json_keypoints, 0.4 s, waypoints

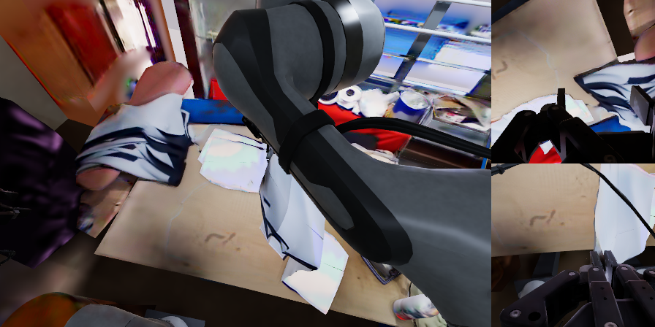R 401 13 539, 0 0 -100, -12 -99 0, 9. L 224 600 411, 37 -21 -90, 50 86 0, 66. Camera 56 13 951, 57 10 -81, 17 -99 0
{"right": {"points": [401.7, 13.3, 658.6, 402.8, 27.2, 538.5, 399.5, -1.5, 538.6]}, "left": {"points": [179.6, 625.1, 520.0, 245.7, 636.6, 411.7, 202.5, 562.6, 411.3]}}

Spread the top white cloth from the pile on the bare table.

{"right": {"points": [395.2, 78.9, 589.2, 395.2, 88.9, 469.2, 395.3, 68.8, 469.2]}, "left": {"points": [179.5, 625.1, 519.9, 245.8, 636.8, 411.6, 202.4, 562.3, 411.3]}}
